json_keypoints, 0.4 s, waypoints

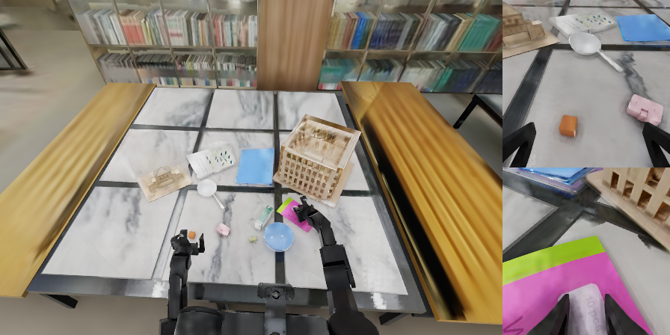R 683 -168 21, 73 44 -52, 51 -86 0, 30. L 432 357 133, 93 -1 -36, 0 -100 2, 99. Camera -107 51 1182, 68 3 -73, 5 -100 0
{"right": {"points": [595.0, -221.0, 83.4, 670.3, -146.9, 21.4, 696.0, -189.7, 21.4]}, "left": {"points": [320.1, 357.9, 176.3, 431.9, 297.4, 134.2, 432.2, 416.1, 131.9]}}

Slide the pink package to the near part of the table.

{"right": {"points": [574.5, -234.0, 69.0, 648.5, -160.3, 4.8, 674.0, -203.1, 4.4]}, "left": {"points": [320.2, 357.7, 176.5, 432.0, 297.2, 134.4, 432.3, 416.0, 132.1]}}
